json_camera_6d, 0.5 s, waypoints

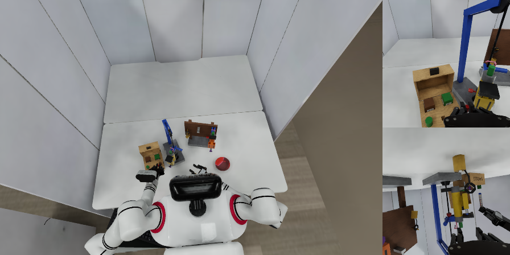R 13 238 1218, -82 -49 30, -57 67 -48, 32. L -191 223 1229, 7 -46 89, 100 4 -6, 10. Camera 1326, -2 -50 -87
{"right": {"position": [0.013, 0.238, 1.218], "rotation": [-0.038, 0.562, 0.826, -0.570, 0.667, -0.479], "gripper": 0.032}, "left": {"position": [-0.191, 0.223, 1.229], "rotation": [0.011, -0.889, -0.459, 0.997, 0.043, -0.058], "gripper": 0.010}}

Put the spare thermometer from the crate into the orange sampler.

{"right": {"position": [-0.017, 0.221, 1.228], "rotation": [0.021, 0.496, 0.868, -0.572, 0.718, -0.396], "gripper": 0.031}, "left": {"position": [-0.132, 0.225, 1.192], "rotation": [0.141, -0.871, -0.471, 0.954, 0.247, -0.170], "gripper": 0.000}}
